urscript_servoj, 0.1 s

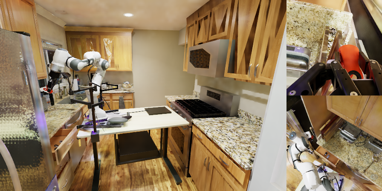R joints 27 -31 30 -128 -5 114 53, 271 381 452, 39 0 -92, -6 100 -2, 33. Camera -204 1583 663, -24 -94 -24, -97 25 0
servoj([0.4793, -0.5449, 0.5241, -2.2255, -0.0865, 1.9813, 0.9213])
rq_move(156)

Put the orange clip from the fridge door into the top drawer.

servoj([0.4841, -0.5159, 0.4707, -2.2974, -0.0369, 2.0350, 0.8830])
rq_move(255)
